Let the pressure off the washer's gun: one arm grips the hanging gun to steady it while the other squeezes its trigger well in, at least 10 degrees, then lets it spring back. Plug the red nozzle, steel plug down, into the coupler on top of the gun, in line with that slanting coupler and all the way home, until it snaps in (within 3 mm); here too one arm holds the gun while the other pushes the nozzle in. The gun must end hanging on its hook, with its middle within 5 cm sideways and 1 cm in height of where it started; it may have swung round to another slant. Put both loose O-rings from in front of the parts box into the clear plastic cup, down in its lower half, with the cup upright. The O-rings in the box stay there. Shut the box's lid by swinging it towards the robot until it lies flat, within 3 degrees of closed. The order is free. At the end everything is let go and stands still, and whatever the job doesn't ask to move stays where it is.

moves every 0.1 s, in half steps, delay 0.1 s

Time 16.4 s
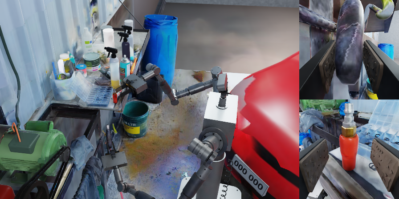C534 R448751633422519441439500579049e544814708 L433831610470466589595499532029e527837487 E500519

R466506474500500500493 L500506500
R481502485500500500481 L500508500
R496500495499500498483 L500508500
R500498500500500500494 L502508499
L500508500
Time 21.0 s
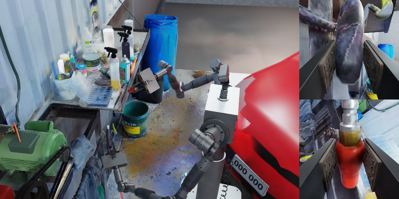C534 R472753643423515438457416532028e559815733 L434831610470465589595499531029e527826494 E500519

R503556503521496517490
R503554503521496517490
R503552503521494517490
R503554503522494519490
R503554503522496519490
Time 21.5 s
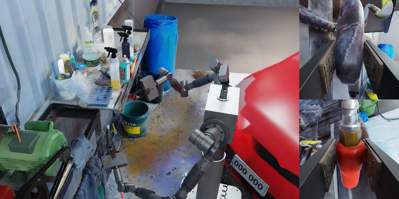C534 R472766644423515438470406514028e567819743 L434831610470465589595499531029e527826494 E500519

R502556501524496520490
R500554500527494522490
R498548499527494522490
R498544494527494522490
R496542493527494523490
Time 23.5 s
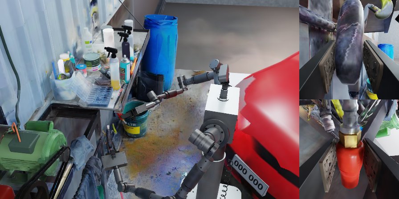C534 R450798633423495437549432445028e565815752 L434831610470465589595499531029e527826494 E500519

R470498490501498512490
R470500490503500512490
R483496492502500508490
R486500496502500506490
R484498494502500506490
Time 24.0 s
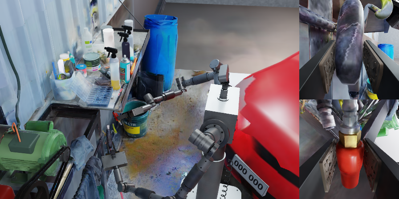C534 R444798631424489436555438444028e562815747 L434831610470465589595499531029e527826494 E500519

R484498496500500506490
R489498497
R491500496501500504490
R491498496
R490498494501500504490
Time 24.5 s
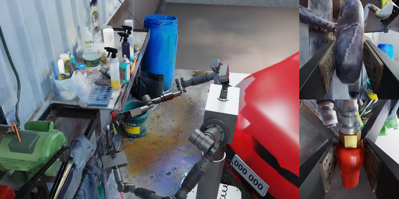C534 R441798630424486436558440444028e561815745 L434831610470465589595499531029e527826494 E500519

R490498494502500506490
R493498498
hold
hold
hold
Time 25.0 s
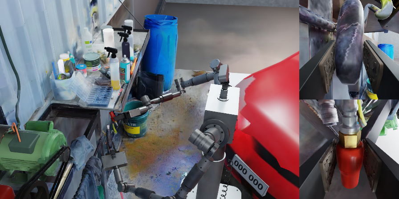C534 R439798630424485436559442443028e558813744 L434831610470465589595499531029e527826494 E500519

hold
R478484504496496495490
R455468511493494491490
R449468510
R456478500
R465492493
R469498494
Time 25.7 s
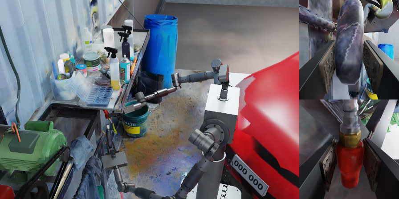C534 R429793631425486435558439446028e551804745 L434831610470465589595499531029e527826494 E500519

R479502491
R487504491
R493508491
R496508493
R498506494
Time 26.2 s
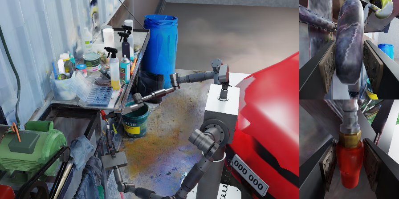C534 R424794629425486435558439447028e548803741 L434831610470465589595499531029e527826494 E500519

R498506494
R495504495
R493502498
R493502496
R491502496
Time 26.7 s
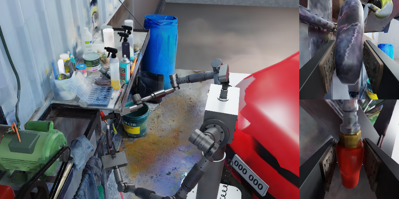C534 R423796628426486435558439447028e549805737 L434831610470465589595499531029e527826494 E500519

R498500499498506509490
R506498500497512519490
R515506500494514523490
R518508499493516525490e567578406
R520510496493516525490e563564399
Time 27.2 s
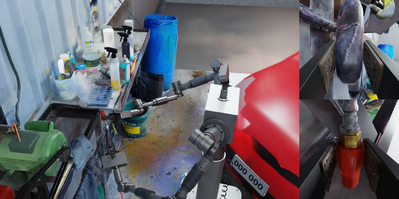C534 R424795628423470443563448442028e556815726 L433831610470465589595498531029e527826494 E500519

R520512496494516523490
R512510499494510514490
R504510499
R504508493
R503508495
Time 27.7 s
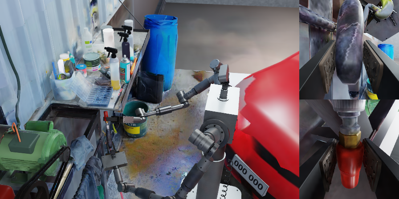C534 R427796628423459451564454439028e564823711 L434831610470465589595499531029e527826494 E500519

R501508496
R503508495
R503508495
R500510494
R501506496
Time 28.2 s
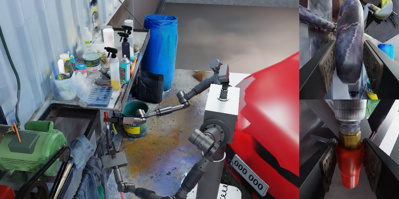C534 R427797628424458451564454439028e565823710 L434831610470465589595499531029e527826494 E500519

R499504498
R499504498
R501504498
R501504498
R499504498
R499504498
R499504498
R500498500501500498514
R499492504
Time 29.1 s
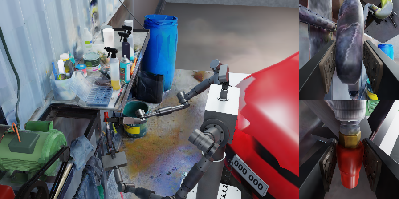C534 R427797627423459451564454439032e565823710 L434831610470465589595499531029e527826494 E500519

R501498502502498499512
hold
hold
hold
hold
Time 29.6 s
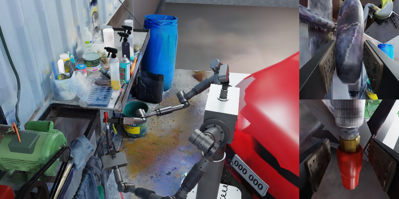C534 R428798627423460450564454439044e566824712 L434831610470465589595499531029e527826494 E500519

hold
R518508512
R536518523
R541522528
R540524530
R524514518
R519514517
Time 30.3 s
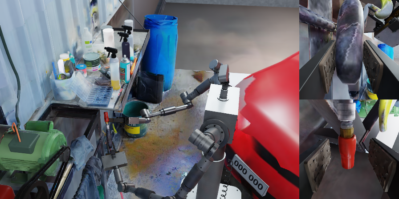C534 R436802633423460450564454439044e573829717 L434831610470465589595499531029e527826494 E500519

R524512520
R525512522
R512510513
R509506510
R512506511
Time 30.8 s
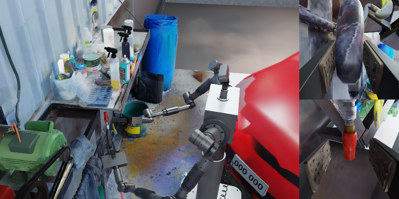C534 R441804637424460450564454439044e578832721 L434831610470465589595499531029e527826494 E500519

R512506511
R508504508
R508504506
R508504506
R508504508
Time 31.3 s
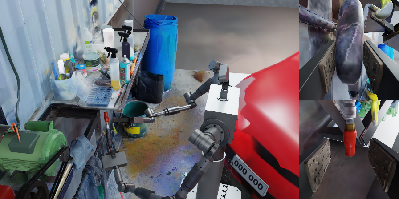C534 R444806639423460450564454439044e580833723 L434831610470465589595499531029e527826494 E500519

R508504508
R505502505
hold
hold
hold
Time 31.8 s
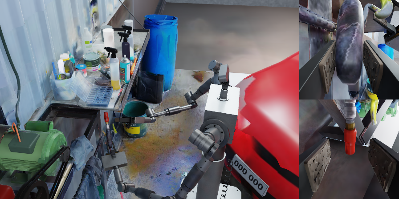C534 R445806640423460450564454439044e582833724 L434831610470465589595499531029e527825491 E500519

hold
L501496498489498497490
L502492493477498494490
L505490488471496492490
L503490489468494488490
L506486490466494489490
L504488491466494489490
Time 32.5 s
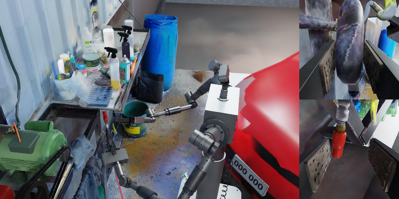C534 R445806640423460450564454439044e582833724 L435828609465492593594499535029e526816478 E500519

L504486493468496488490
L502486493470496490490
L501488498484498496522
L499496498494500500522
L500500500498500501514
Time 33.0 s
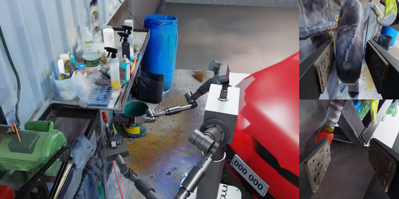C534 R445806640423460450564454439044e582833724 L435826608463514592593500538051e519802467 E500519

hold
hold
hold
L513480473497496497500
L528460446493494496500
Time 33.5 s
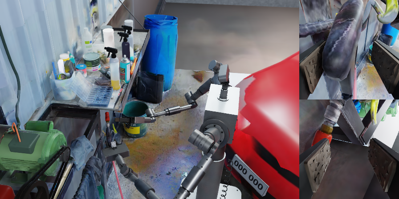C534 R445806640423460450564454439044e582833724 L436825608462514591592500538050e519799465 E500519

L527446428488492495500
L527436420488492495500
L512424420489492497492
L499420423491494496492
L494416427491494496490
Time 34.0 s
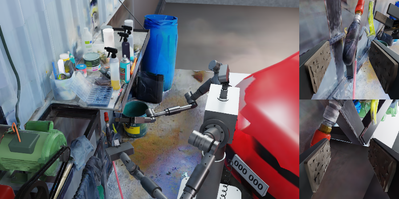C534 R445806640423460450564454439044e582833724 L441805587457524587589499545044e526772448 E500519

L494416427491494496492
L492414427491496498490
L492416427491496498492
L494416429491494496491
L494424427490494494493
